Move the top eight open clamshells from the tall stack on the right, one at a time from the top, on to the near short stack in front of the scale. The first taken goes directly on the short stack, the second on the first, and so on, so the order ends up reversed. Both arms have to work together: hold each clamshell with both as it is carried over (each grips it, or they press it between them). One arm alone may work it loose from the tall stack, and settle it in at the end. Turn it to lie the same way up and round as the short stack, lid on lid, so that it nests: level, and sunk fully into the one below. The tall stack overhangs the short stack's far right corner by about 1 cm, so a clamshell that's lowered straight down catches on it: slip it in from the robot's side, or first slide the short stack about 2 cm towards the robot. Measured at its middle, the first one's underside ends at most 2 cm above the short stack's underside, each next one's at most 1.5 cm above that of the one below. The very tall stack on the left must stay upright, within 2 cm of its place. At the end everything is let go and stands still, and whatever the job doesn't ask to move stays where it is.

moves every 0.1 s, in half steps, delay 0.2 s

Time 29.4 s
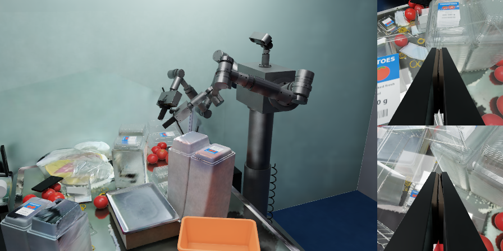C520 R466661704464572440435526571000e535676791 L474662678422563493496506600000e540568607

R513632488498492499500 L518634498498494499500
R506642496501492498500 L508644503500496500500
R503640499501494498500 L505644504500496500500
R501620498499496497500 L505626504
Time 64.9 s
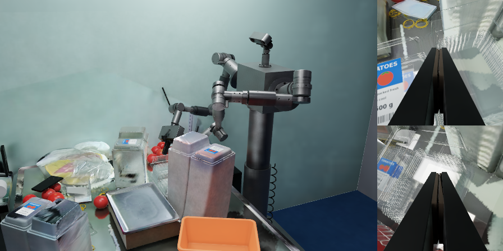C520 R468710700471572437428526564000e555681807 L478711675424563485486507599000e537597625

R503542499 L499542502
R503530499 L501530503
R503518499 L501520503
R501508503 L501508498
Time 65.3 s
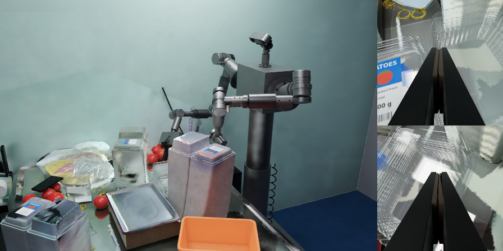C520 R468719700471572437428527564000e556681808 L478720675424563485486507599000e537603626

R500502506 L502502494
R497498508 L503498491
R496496511 L504494489
R495470513 L501468492499502502500
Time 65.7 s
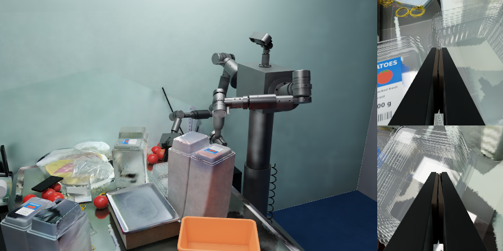C520 R468720700471572436428528563000e556681809 L479721675423563486487506599000e537603626

R493446512 L497446497
R482420532502510501500 L477418517500510500500
R475406551502518501500 L462402535500518500500
R471398564499522502500 L446390549501522503500
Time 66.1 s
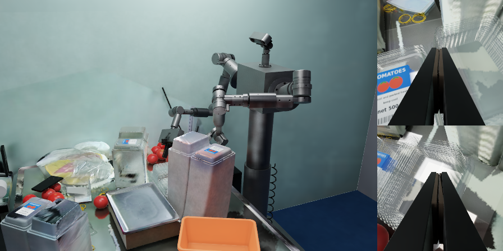C520 R467709704471572437430528565000e555681809 L478711676423563489491507599000e537596623

R469398569500526500500 L437388556501524503500
R466398571502526501500 L436390560500526500500
R465396568501526503500 L436390560500526500500
R450404561499524502500 L423398555501524503500
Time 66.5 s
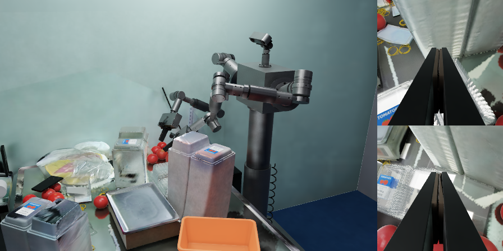C520 R461687718460572443443528577000e551680808 L467689688423563504510507599000e537580619

R435412555499522502500 L410408550501522503500
R409434541500518500500 L391432537502514501500
R388454528500512500500 L375452527502510501500
R390476516 L386478514
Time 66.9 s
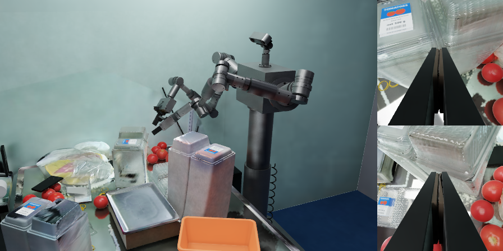C520 R447670729451572450456528585000e539678804 L447670698424562516525506597000e538572620

R400492506 L402494505
R431498503 L435502502
R459498502 L461504501
R482500502 L485504501
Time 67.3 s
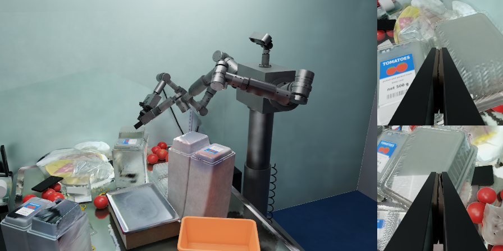C520 R427667732449572452458528586000e525674801 L426666700424562518528506596000e538574627

R496500501 L496502501
hold
hold
hold
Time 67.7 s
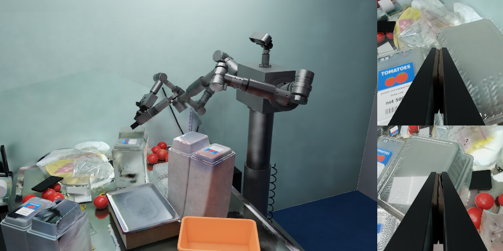C520 R425667731450572452458528586000e523673801 L425667700424562518528506596000e538576629

R496512501 L498512499
R492524499 L494522500
R491536497 L491536501
R489542496 L489542502
R494530494 L495532509
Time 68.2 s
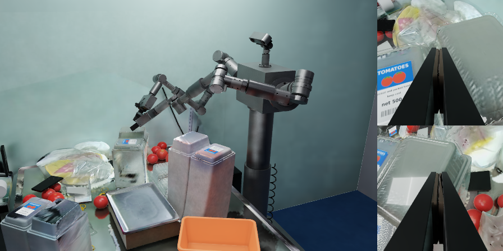C520 R423671732449571452458528586000e524674801 L423671700424562518528506596000e538579630

R497514490 L498516512
R500504489 L500504513
R500502489 L500500511
R500488494 L500488506
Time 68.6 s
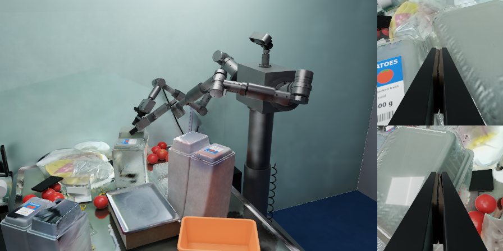C520 R422675730449572452458528586000e525674801 L422676701424562518527506596000e538583633

R500474500 L499474502
R500446500 L499446502
R499424497 L500424500
R499434497 L499434502
